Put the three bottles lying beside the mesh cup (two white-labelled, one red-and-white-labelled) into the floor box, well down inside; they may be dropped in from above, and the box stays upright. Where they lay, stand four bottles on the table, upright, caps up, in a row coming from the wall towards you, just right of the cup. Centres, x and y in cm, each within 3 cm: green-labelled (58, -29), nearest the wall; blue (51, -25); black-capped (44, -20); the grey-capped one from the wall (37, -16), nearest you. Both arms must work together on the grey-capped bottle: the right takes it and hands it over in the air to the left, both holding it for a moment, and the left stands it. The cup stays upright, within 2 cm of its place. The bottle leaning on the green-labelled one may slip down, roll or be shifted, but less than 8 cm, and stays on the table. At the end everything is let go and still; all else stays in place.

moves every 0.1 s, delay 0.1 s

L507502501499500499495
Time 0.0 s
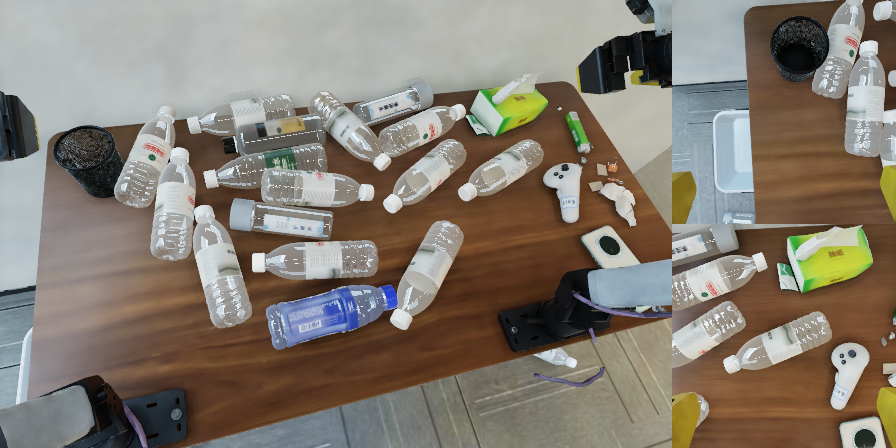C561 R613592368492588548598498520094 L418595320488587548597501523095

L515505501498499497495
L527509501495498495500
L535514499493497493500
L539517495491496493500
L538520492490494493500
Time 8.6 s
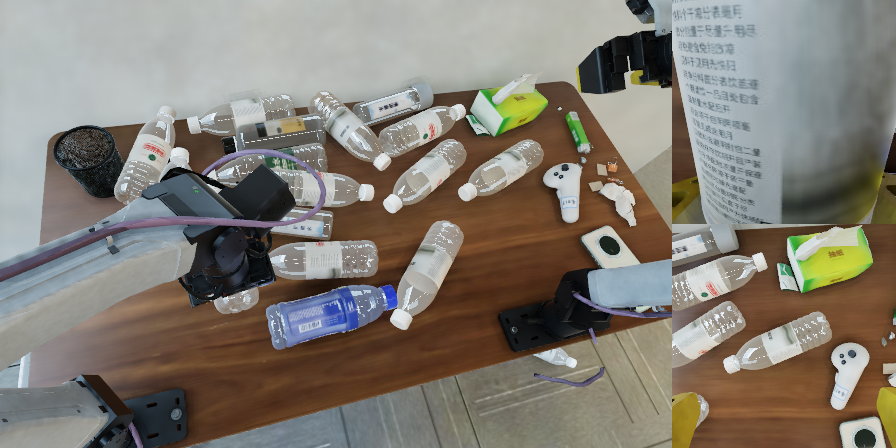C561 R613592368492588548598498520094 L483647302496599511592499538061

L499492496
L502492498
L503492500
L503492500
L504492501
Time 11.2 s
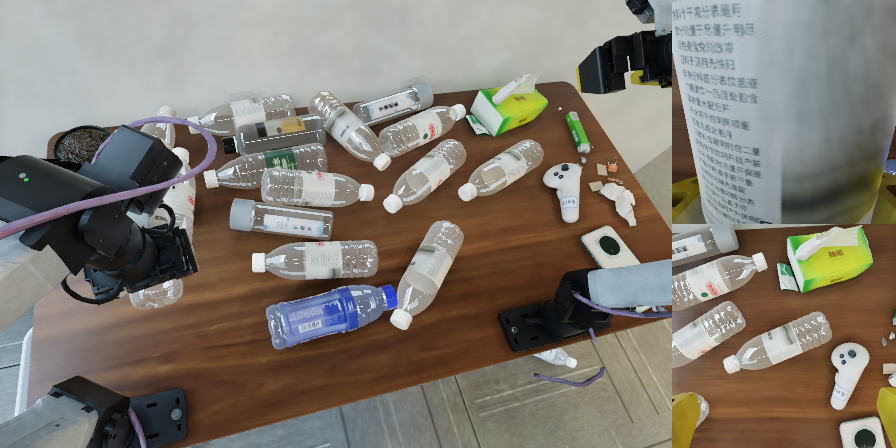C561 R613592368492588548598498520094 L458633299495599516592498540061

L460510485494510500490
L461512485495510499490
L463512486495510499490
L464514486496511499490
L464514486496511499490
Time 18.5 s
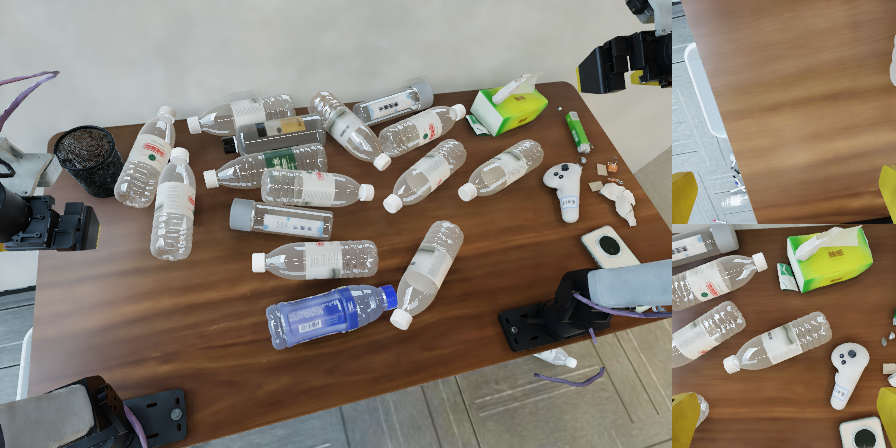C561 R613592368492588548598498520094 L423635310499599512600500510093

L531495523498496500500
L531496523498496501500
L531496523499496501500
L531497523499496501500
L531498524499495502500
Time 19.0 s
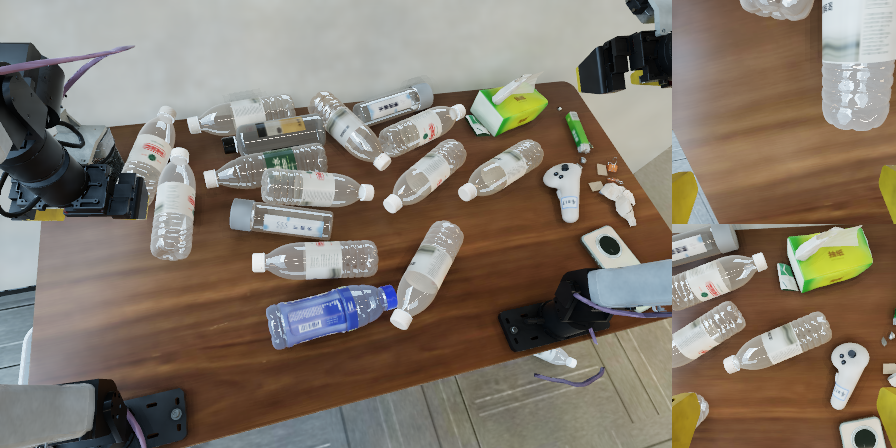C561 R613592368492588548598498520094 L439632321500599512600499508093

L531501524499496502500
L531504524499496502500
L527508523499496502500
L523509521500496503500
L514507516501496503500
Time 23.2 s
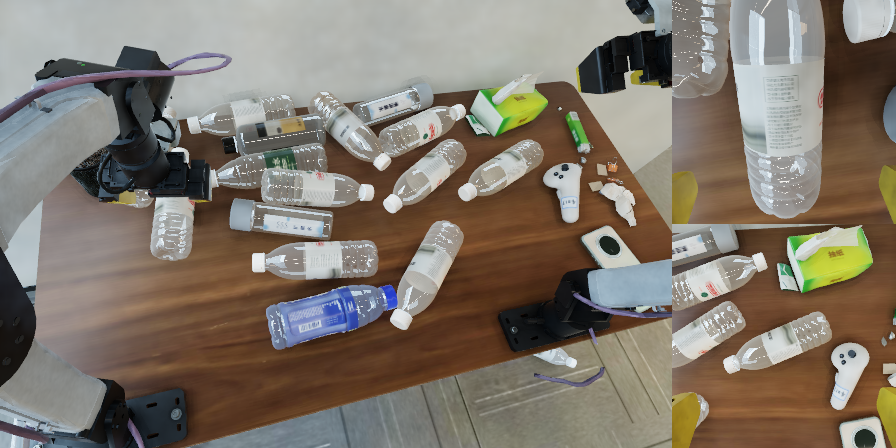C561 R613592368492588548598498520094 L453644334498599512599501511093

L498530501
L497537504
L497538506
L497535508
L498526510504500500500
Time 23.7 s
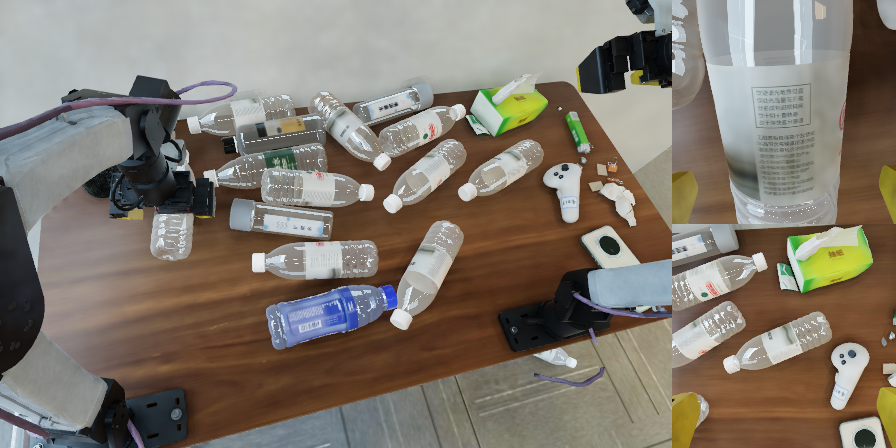C561 R613592368492588548598498520094 L453657333497600508599502511093

L497520509504500500500
L497512509503500500500
L497508506
L497506504501500500460
L497504502501500500460
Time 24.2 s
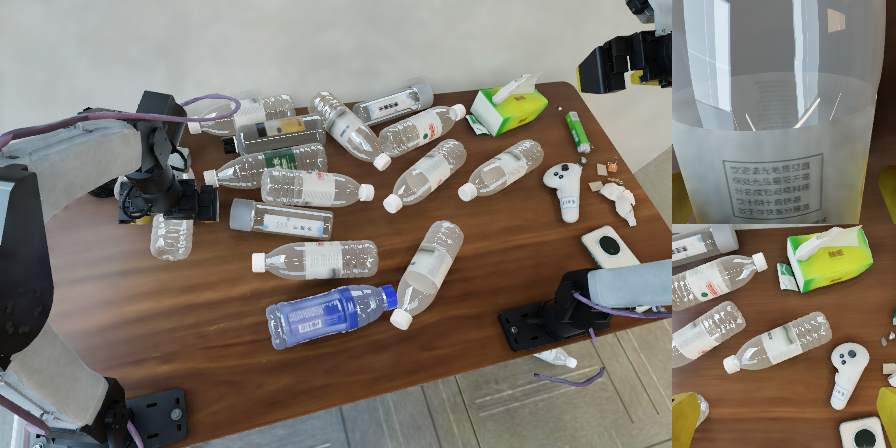C561 R613592368492588548598498520094 L453662335498599511599501511084

L496504500500500500460
L496504499500500501460
L496504498499500501460
L496504498499500501460
L497495499
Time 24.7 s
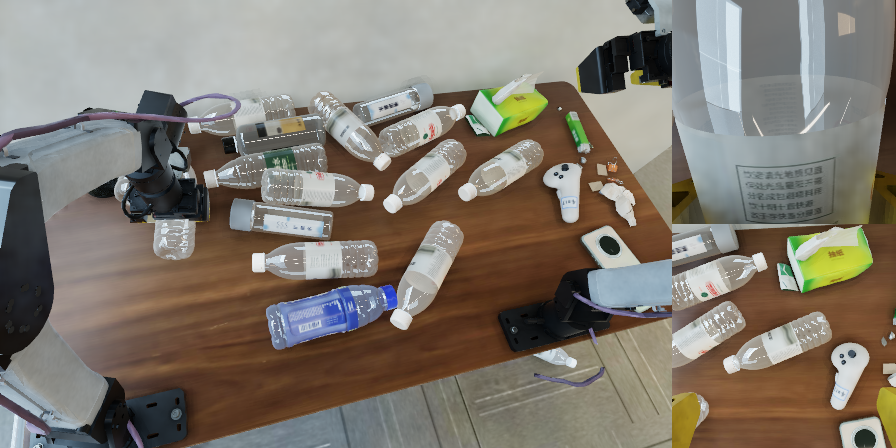C561 R613592368492588548598498520094 L453662335498599512599501511061

L498487499
L499473500
L501460501
L503450502
L504445499
L503458496
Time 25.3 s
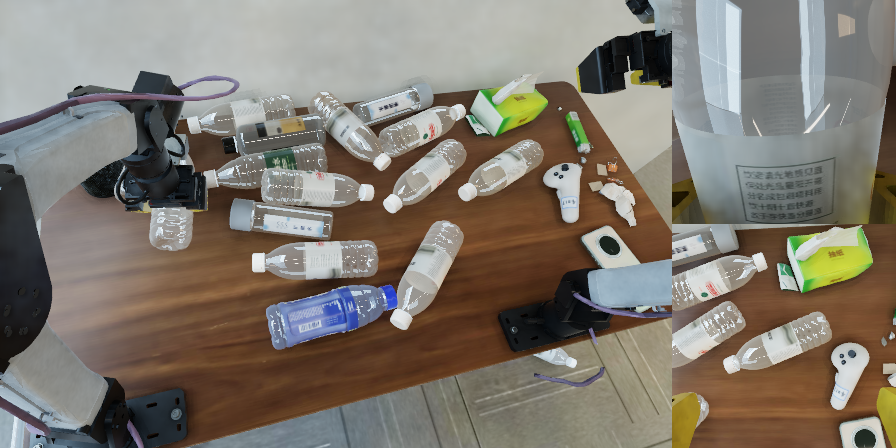C561 R613592368492588548598498520094 L454651337498599512599501511061

L502474493
L500487492
L499491494
L499491497
L500490499
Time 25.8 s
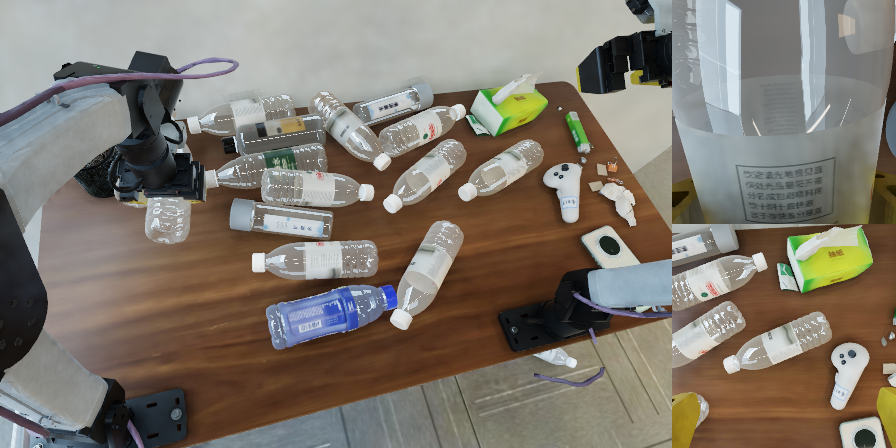C561 R613592368492588548598498520094 L454647336497599510599502511061

L500490500
L500490500
L500490500
L500490501
L500490501
L500490502503499499490
L500490502503499499490
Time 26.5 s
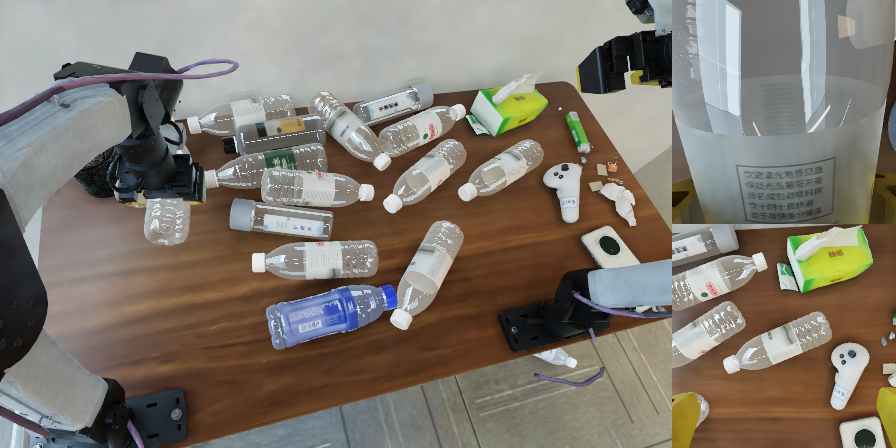C561 R613592368492588548598498520094 L454647335497600509599502511061

L501490502503500499490
L495485501504500499490
L489480499505501498490
L480471497506501497490
L471465495506502496490
L466463494506501496490
L467463494506501497490
L467467493504501497490
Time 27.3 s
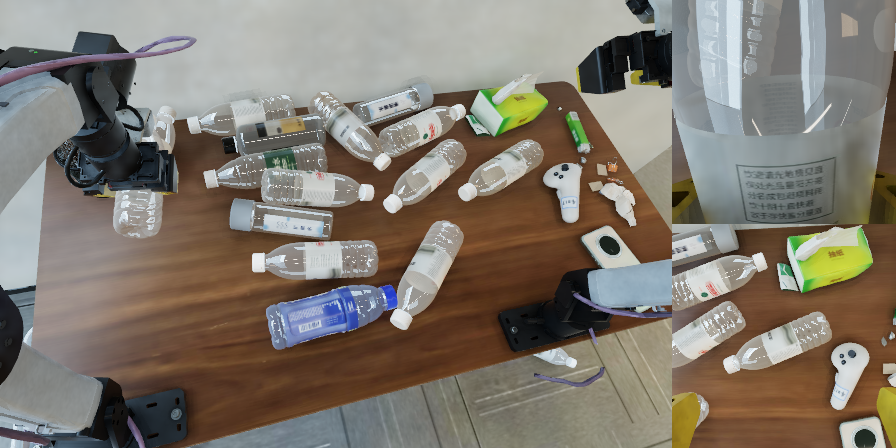C561 R613592368492588548598498520094 L443637334499599516599499515061

L466471491503500497490
L464477488502498497490
L463482485501498497490
L463486483502498497490
L463488484503499498490
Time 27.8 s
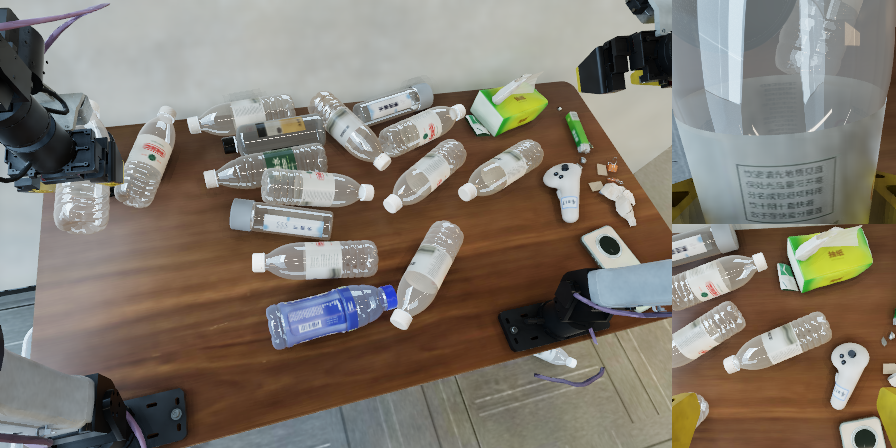C561 R613592368492588548598498520094 L428631331499599516598497521061

L463493483503500500490
L465496482503502501490
L467503479502503501490
L468509477501504502490
L470514476500506502490
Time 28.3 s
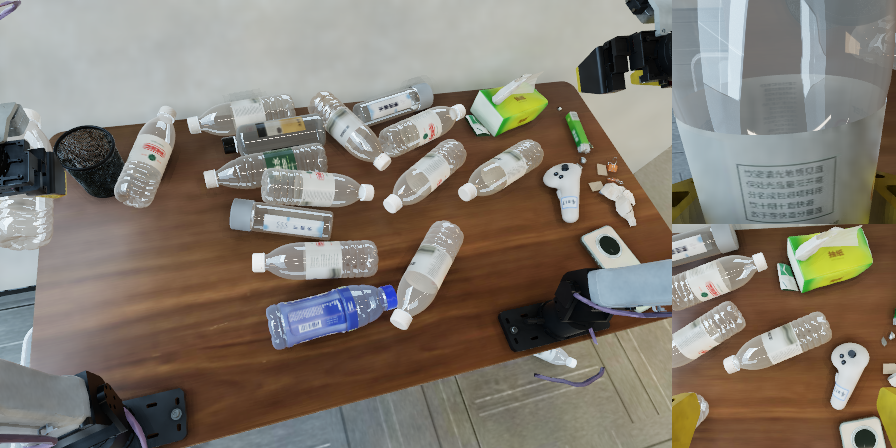C561 R613592368492588548598498520094 L411632321498599514596498527061

L470515478500507503490
L471516477500509503490
L471517475499509503490
L472518473499509503490
L473518472498508502490
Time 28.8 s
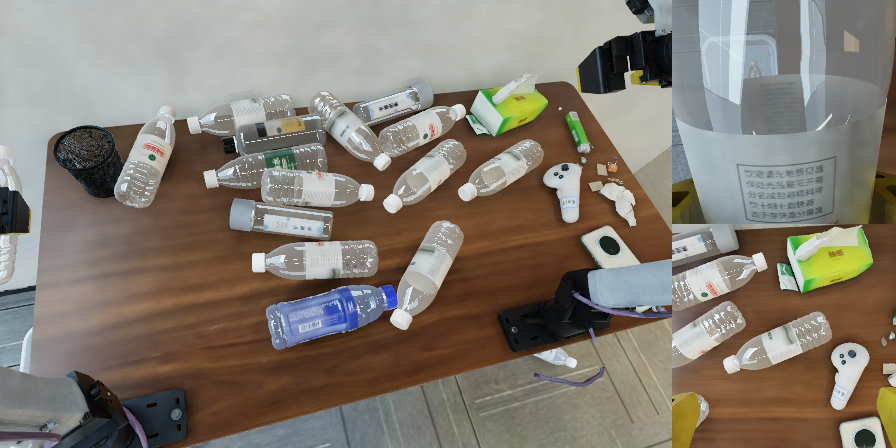C561 R613592368492588548598498520094 L399639310498599510597500523061

L474517471499507502490
L474517469499506501490
L475517467500504501490
L476517466500503500490
L478516466
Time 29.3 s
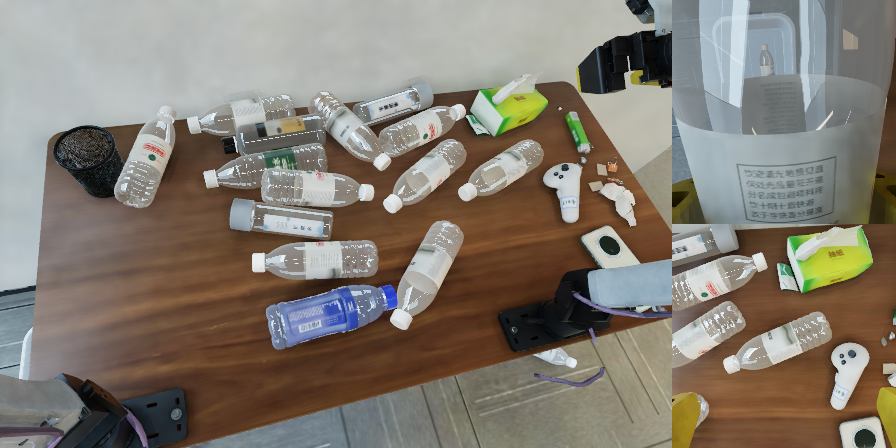C561 R613592368492588548598498520094 L390645298498600508598501522061

L478515466501503501490
L486512478501503501490
L488511479502503501490
L488510481502502501490
L488510478
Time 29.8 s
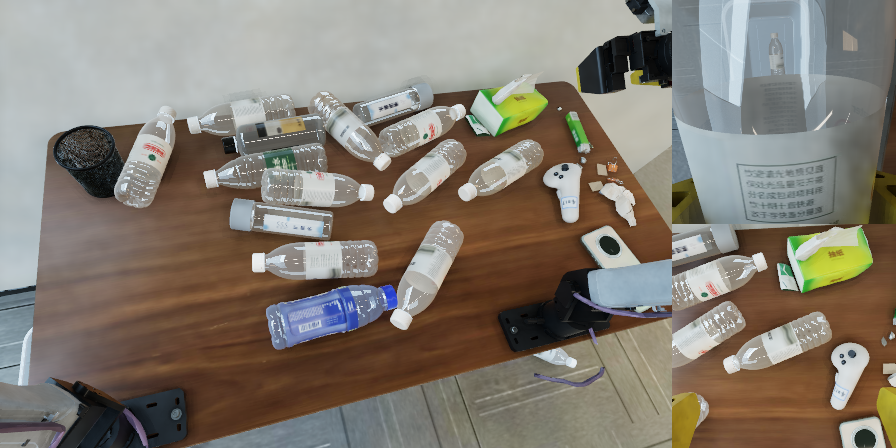C561 R613592368492588548598498520094 L384649286497600507597502523061

L491507485
L494507489502502500490
L495507490503502500490
L496508489
L497507491
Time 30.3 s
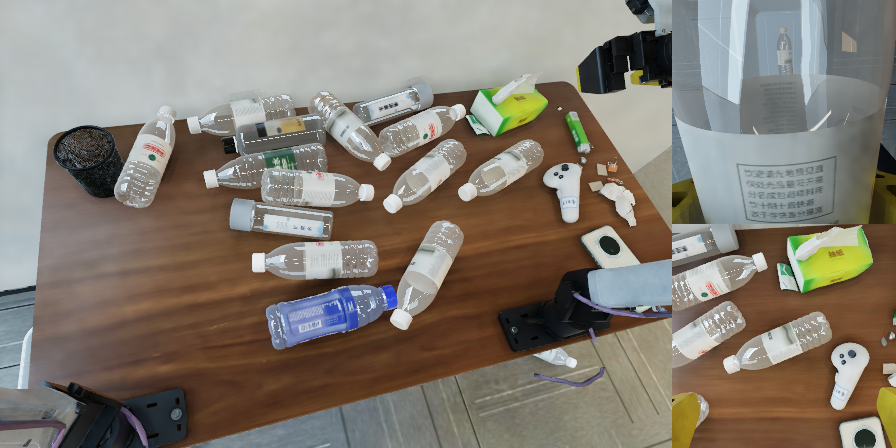C561 R613592368492588548598498520094 L380651279495600508597503525061

L498506495503501500490
L498506495503501499490
L499506494
L498505494503500499490
L499506496503501499534
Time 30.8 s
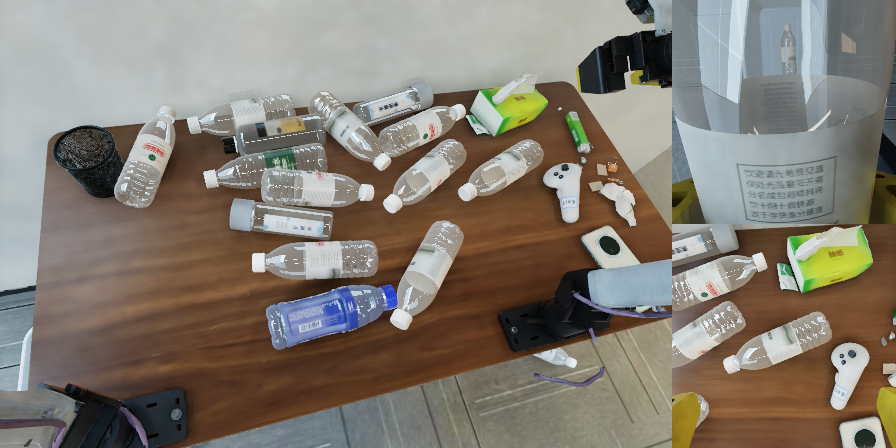C561 R613592368492588548598498520094 L378652275493599508597505526061

L501506499503501499534
L502505500503501498529
L502504501503501498500
L502504501503501498500
L502504502503501498500
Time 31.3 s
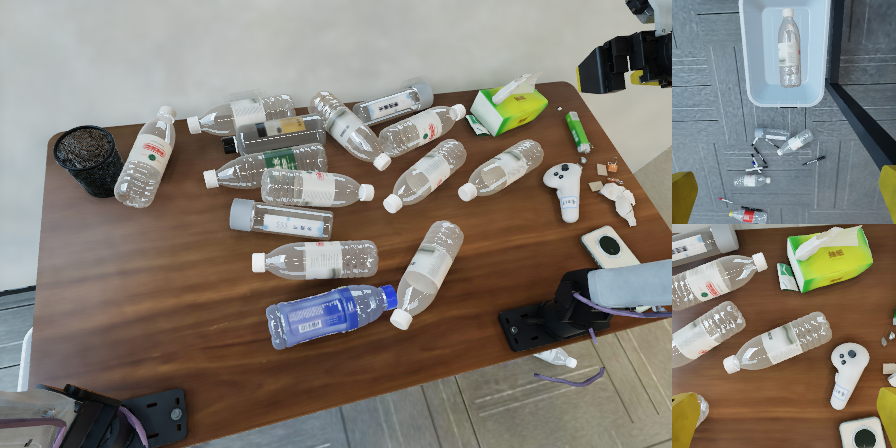C561 R613592368492588548598498520094 L377652274493599508597505526093

L502504502503501498500
L502504502503501498500
L502504502503501498500
L502504502503501498500
L502504502503501498500
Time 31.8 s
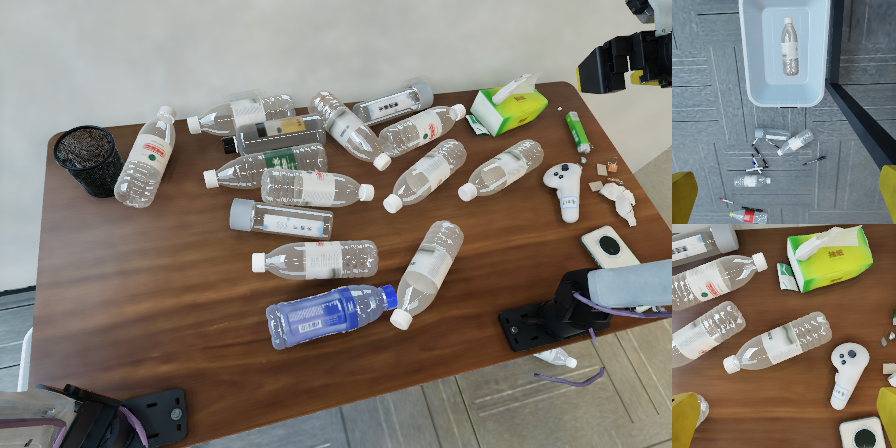C561 R613592368492588548598498520094 L377652274493599508597505525093

L502504501
L502503501
L502502501
hold
hold
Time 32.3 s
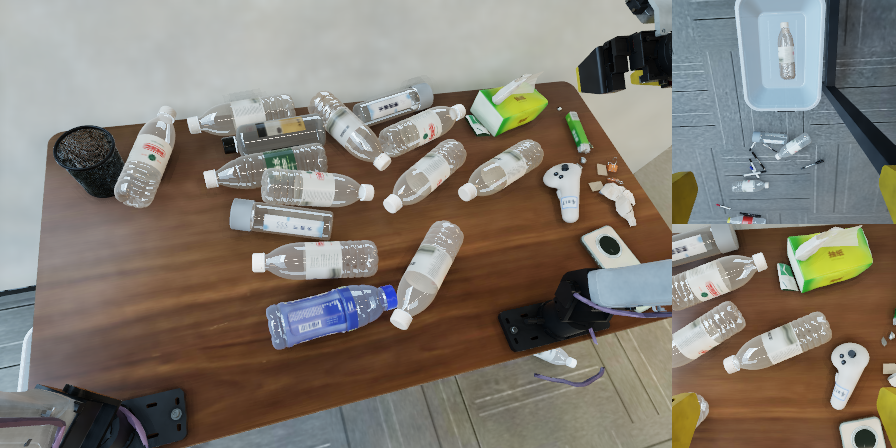C561 R613592368492588548598498520094 L378653275494599510597503525093

hold
L503498507499501500484
L505495514498502501484
L509489525496503501491
L512483534495503502500
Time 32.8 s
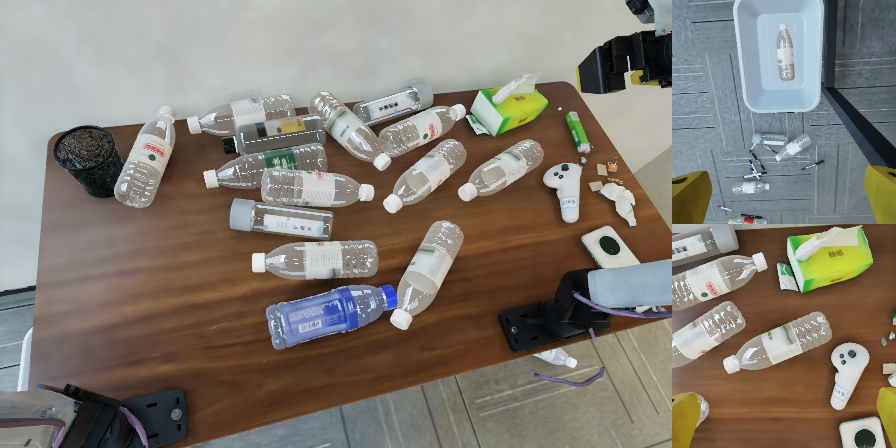C561 R613592368492588548598498520094 L379653278495599510598503521078

L513478536494501503500
L512475536493500505500
L513475534493499505500
L514476533493498505500
L515478531493498506500
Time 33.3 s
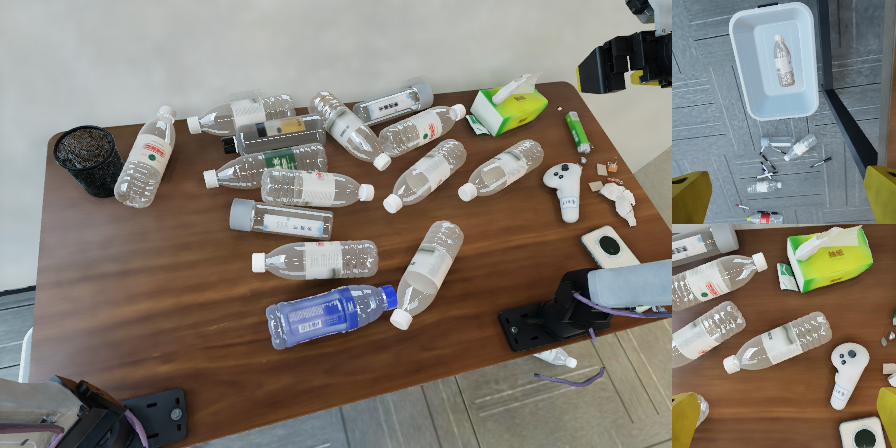C561 R613592368492588548598498520094 L385646295492599506599507512078

L516480530492498506500
L518481530492498506500
L517481530493498507500
L518480530494498508500
L519480529495498509500
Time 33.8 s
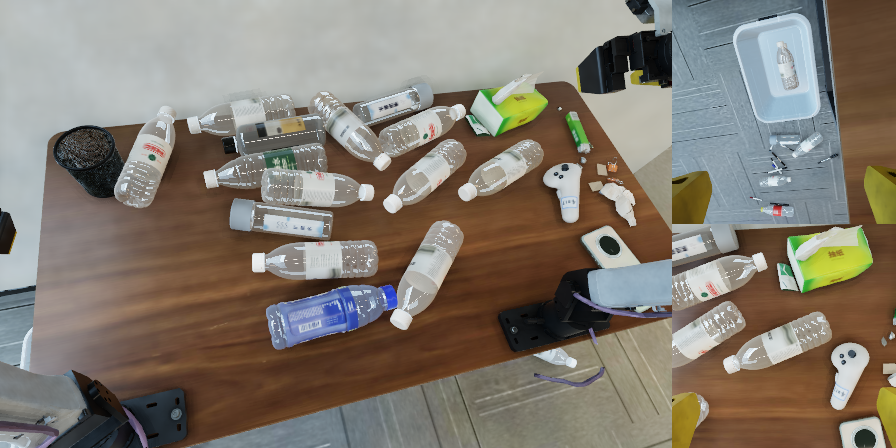C561 R613592368492588548598498520094 L394641311487599501599513506078

L520480528496498510500
L521481528496498510500
L522481527497499511500
L522480527498499511500
L523480525500499512500
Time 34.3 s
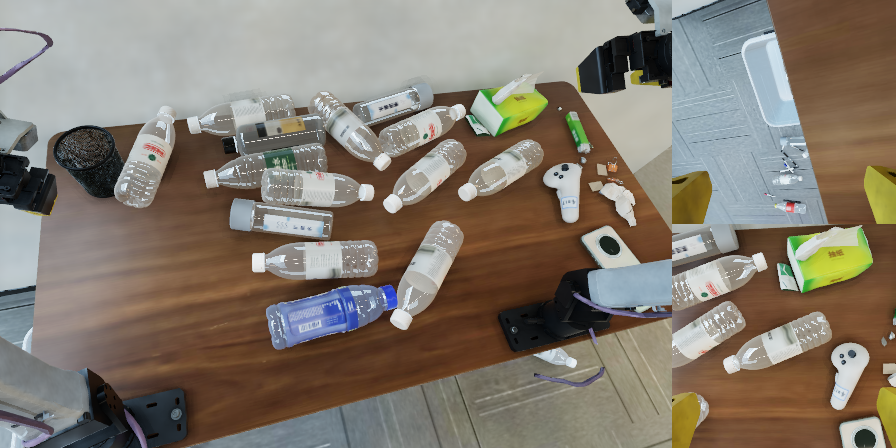C561 R613592368492588548598498520094 L403636323479598500598521501078

L523479525501499513500
L525480524502499513500
L525481524503499513500
L526481524504499512500
L526482523505499512500
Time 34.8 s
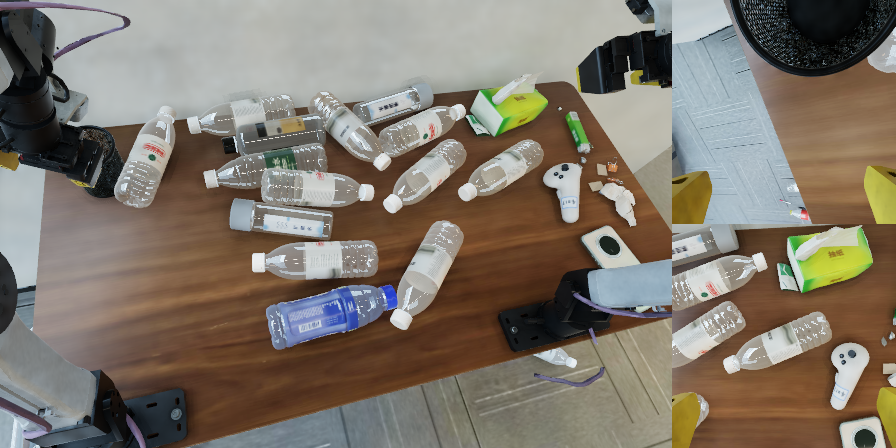C561 R613592368492588548598498520094 L416631335469595504595531496078

L527483524506500512500
L528485523507500512500
L529489525508501512500
L528492526509501511500
L527496529510501510500
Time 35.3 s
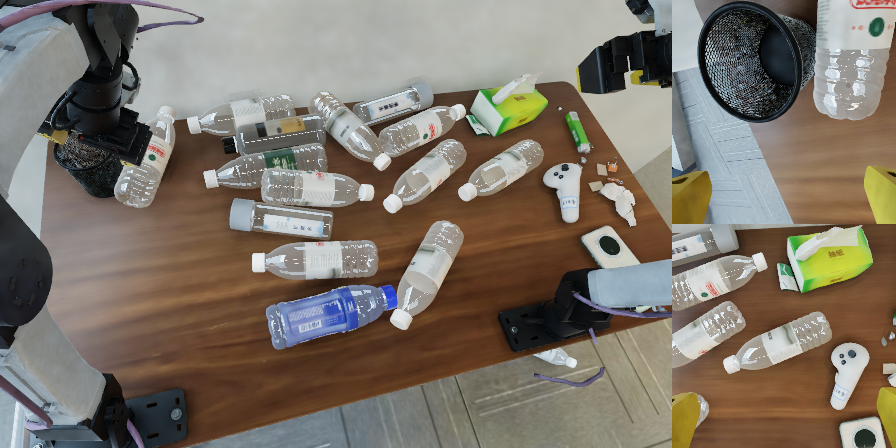C561 R613592368492588548598498520094 L432629345461591512591540491078

L527498532512501510500
L526501535513502509500
L527503536514502509500
L525506537514502509500
L524508538514502509500
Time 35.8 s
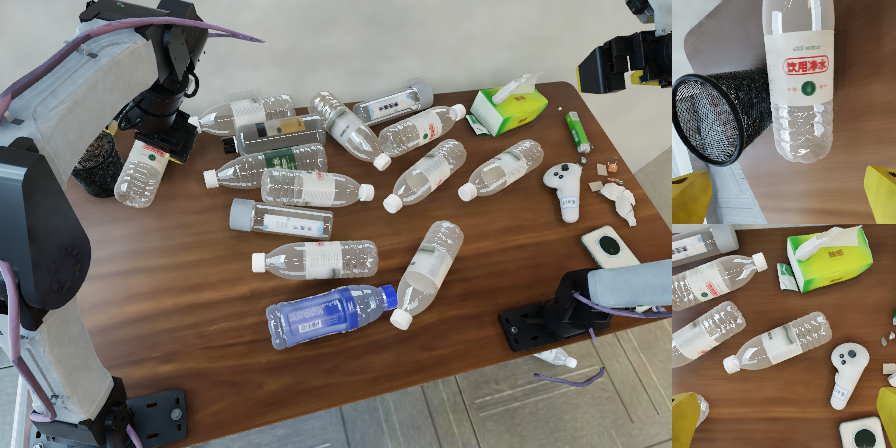C561 R613592368492588548598498520094 L443634353456588520588546488078

L521508537513501508500
L517507535513501507500
L510500528512500506500
L500499521510499505500
L493499517509498505500
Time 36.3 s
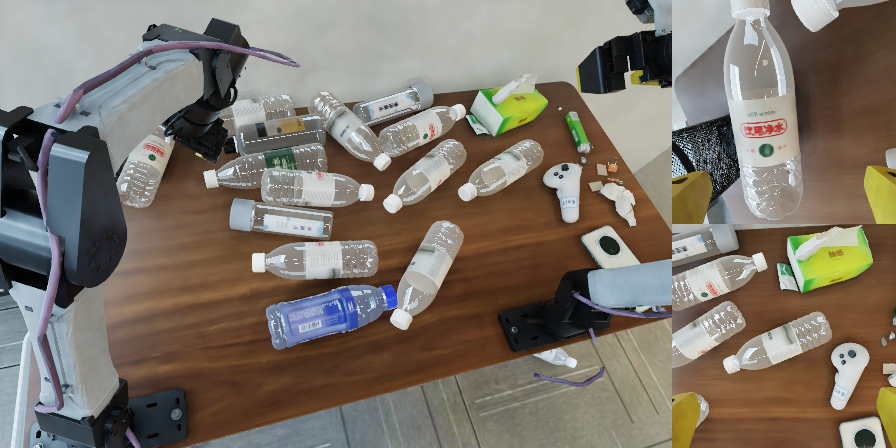C561 R613592368492588548598498520094 L451642362454584528585551486078

L490503513507498505500
L491505509504498505500
L489505508503498505500
L488503508503498505500
L487503507503499505500
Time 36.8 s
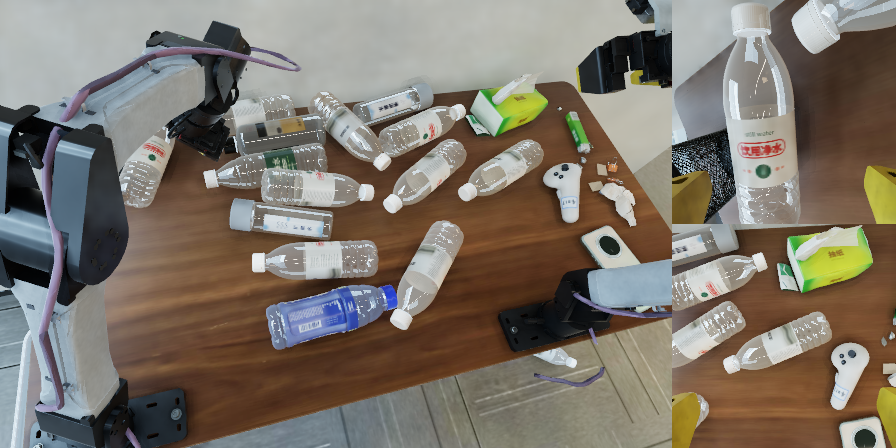C561 R613592368492588548598498520094 L450645365454583532585552489078

L488503506503499505500
L489504506503499504500
L489503507503498504500
L491500507503498504500
L492499506503498504500
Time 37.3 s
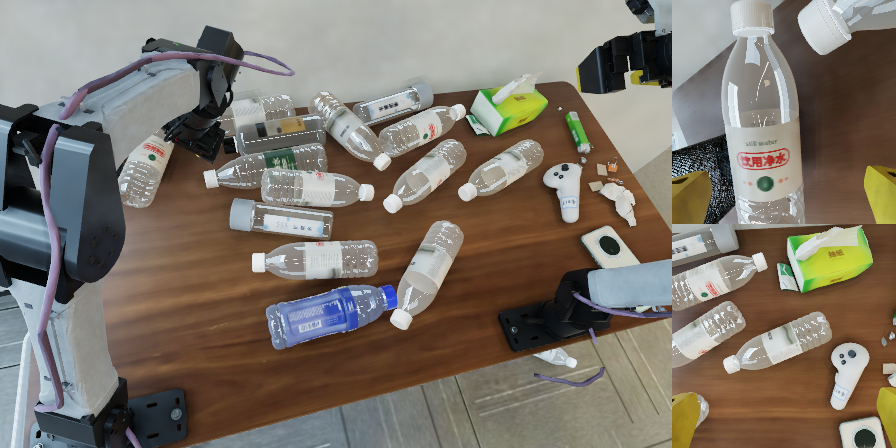C561 R613592368492588548598498520094 L448647366453583532585552489078

L494498505502499504500
L494498504502499504500
L494498503502499504500
L494498503502498504500
L494498503502498504500
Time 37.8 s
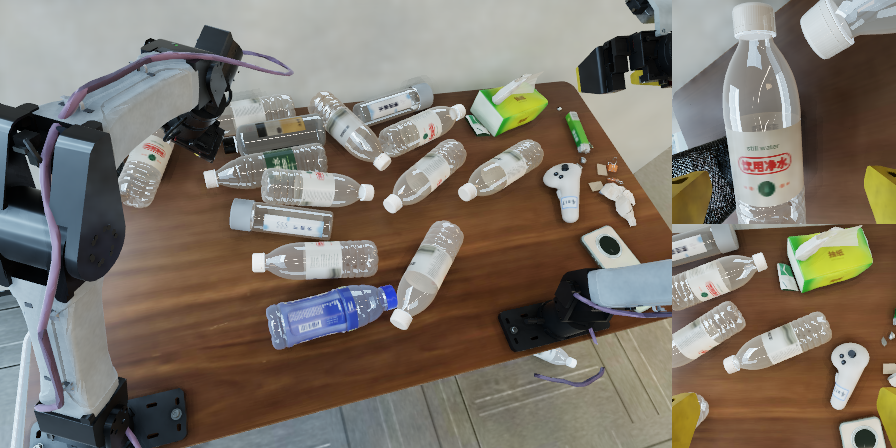C561 R613592368492588548598498520094 L448647366453582532585552489078

L494497503502498504500
L494497503502498504500
L494497503502499504500
L494497503502499504500
L494497503502498504500
L494497503502498504500
L489503505502498504500
L484508506502497505500
L475517509502497505500
L470524511502496506500
L469524513503496506500
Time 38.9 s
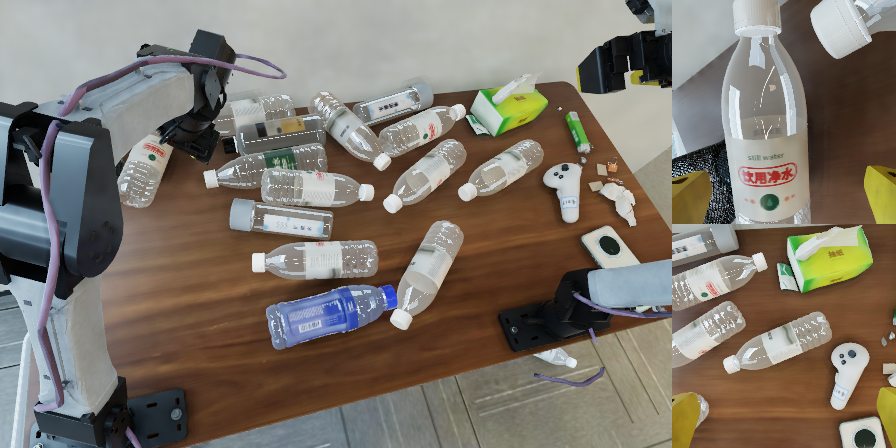C561 R613592368492588548598498520094 L444651367452582531584553490078

L471521515504497506500
L477514514505498506500
L482509513505499505500
L487504511505499505500
L489501509504499505500
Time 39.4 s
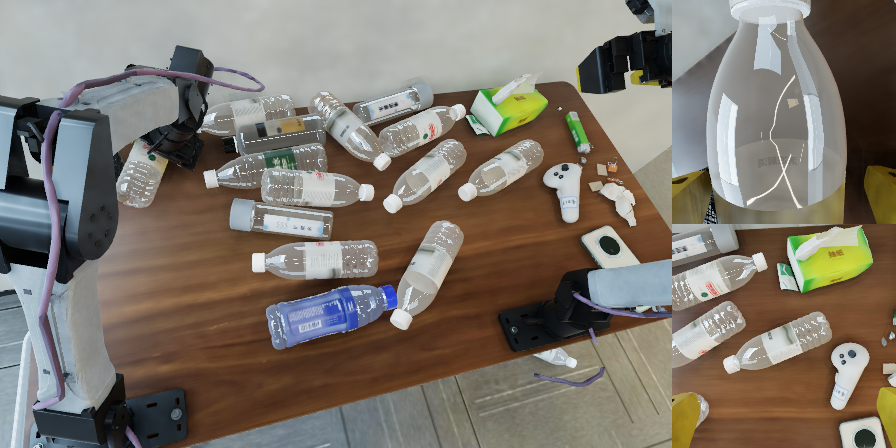C561 R613592368492588548598498520094 L436660369451582530584554492078

L491500507503499505460
L492499505502499505460
L493500503502498504460
L493499503502498504460
L493499503502498504460
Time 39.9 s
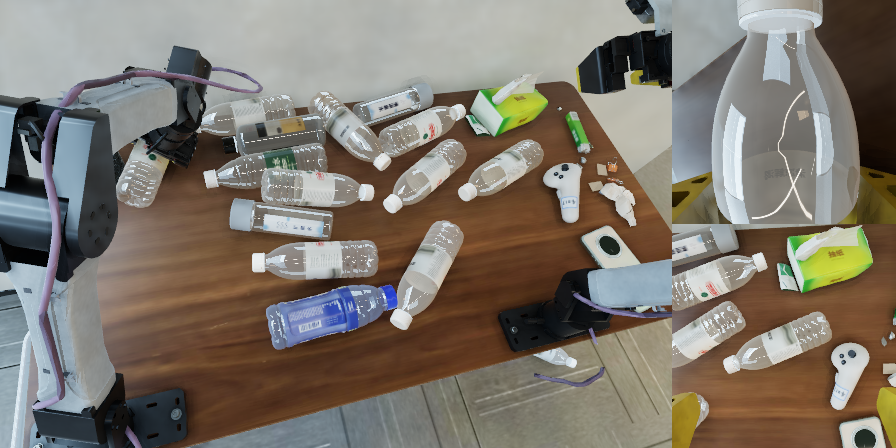C561 R613592368492588548598498520094 L435661371451581532584554492061

L493499503502498504460
L495495502501499503490
L496491502501499502490
L502479497
L507467493
L516455488
L522443485503499501490
L520446491506499501490
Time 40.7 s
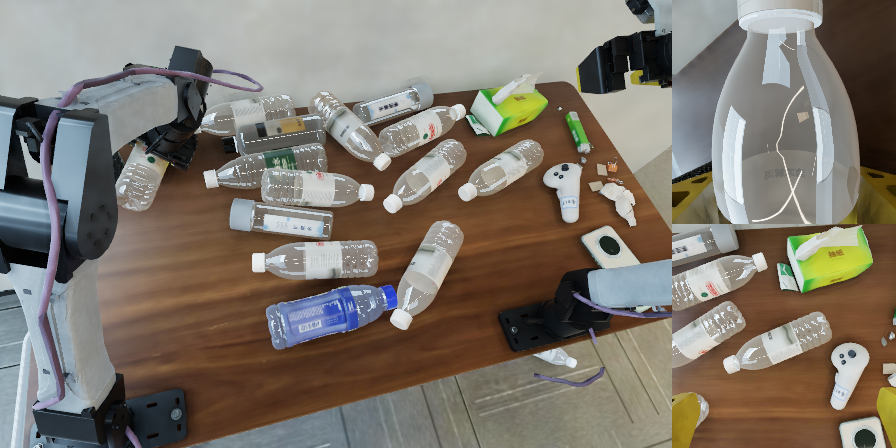C561 R613592368492588548598498520094 L437658367450582528583554489061

L512457496506498501490
L502472498505497502490
L498480499504497502490
L498481500505498502490
L498481502505498502490
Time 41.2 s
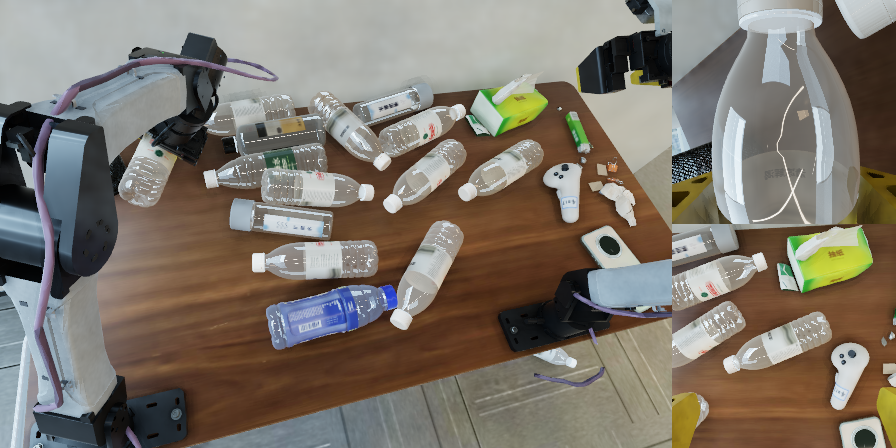C561 R613592368492588548598498520094 L442651365451582529584553489061

L498481502505498502490
L498480502505498502490
L498481502505498502490
L498480502505498502490
L498480502505498502490
L498480502505498502490
L498480503506498502490
L499472502506498500490
L499465500506498498490
L498452497507499495490
L497443494508499492490
L490441489508499492490
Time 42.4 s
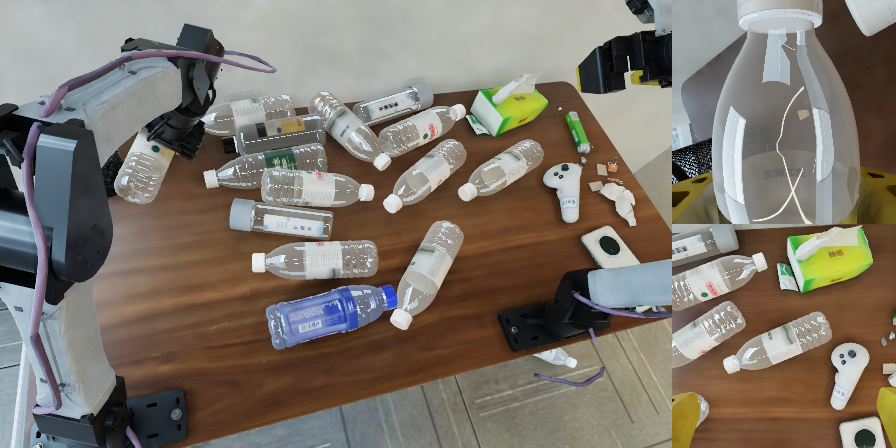C561 R613592368492588548598498520094 L442645364453583530585552490061

L485445486507500493490
L478454482505501497490
L475460480504502500490
L471468477502502503490
L469474473501502506490
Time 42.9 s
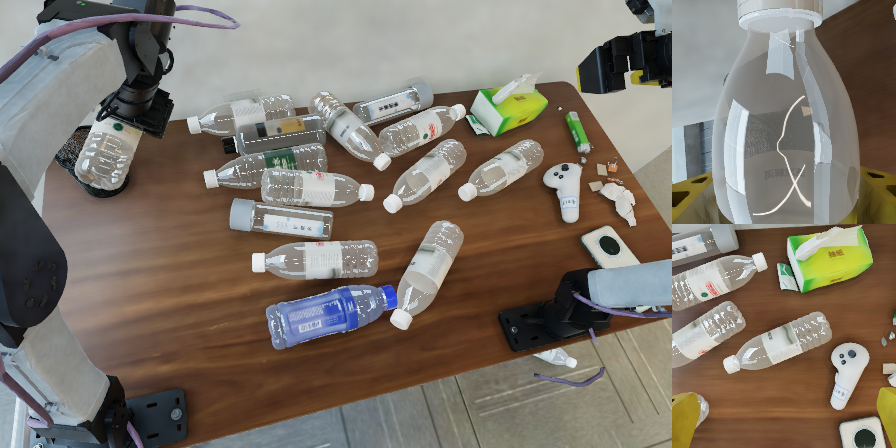C561 R613592368492588548598498520094 L433626359456582537587548497061

L467480473501501508490
L465481474502499509490
L462482477503498510490
L459482480504497510490
L459486479504497509490
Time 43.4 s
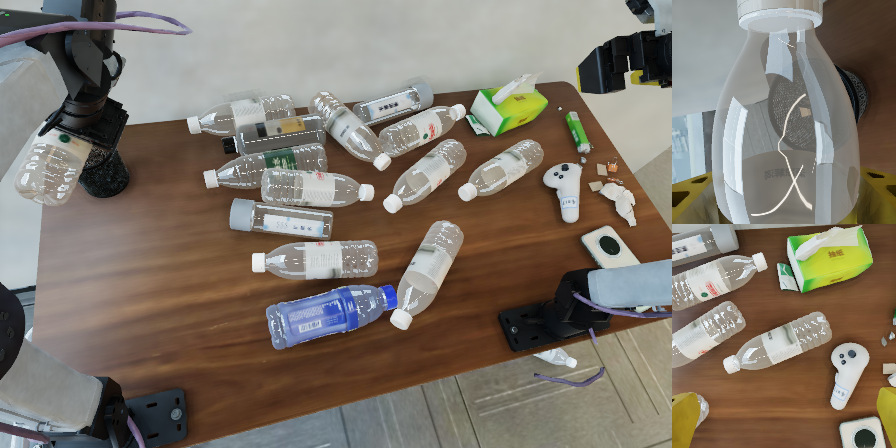C561 R613592368492588548598498520094 L421622348450580535584554497061

L460490478503497508490
L463496477502498506490
L465500477501499504490
L469506478500500502490
L472510479500501500490
